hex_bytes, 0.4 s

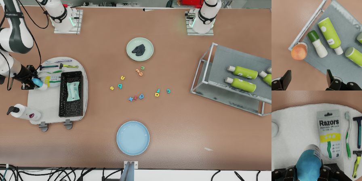R -549 854 338, 7 100 1, 2 -1 100, 39. L 813 665 424, -5 100 2, -96 -4 -29, 74. Camera 1035, 1 95 33, 100 -1 0

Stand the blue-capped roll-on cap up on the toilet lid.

85B7EC8C5801819809FF382678790380F82383B2CC
